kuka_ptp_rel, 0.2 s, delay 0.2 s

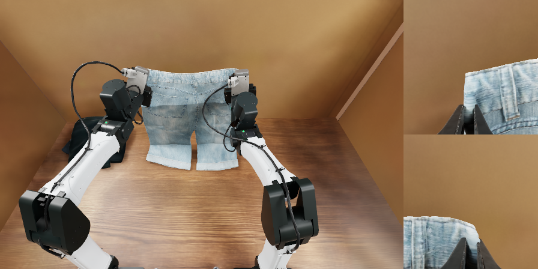R joints 11 102 82 35 15 -14, 555 -188 434, 97 -8 25, -13 -98 17, 9. L joints -12 100 92 7 -4 20, 550 153 431, 99 -13 -1, -12 -94 -33, 9. Camera -41 -67 838, 64 2 -77, 1 -100 -3

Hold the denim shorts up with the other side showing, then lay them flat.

R: PTP_REL {A1 -0.43, A2 3.82, A3 1.33, A4 1.02, A5 -0.39, A6 0.31}
R: GRIP(0.0)
L: PTP_REL {A1 0.46, A2 3.58, A3 0.93, A4 1.14, A5 0.58, A6 -0.37}
L: GRIP(0.0)
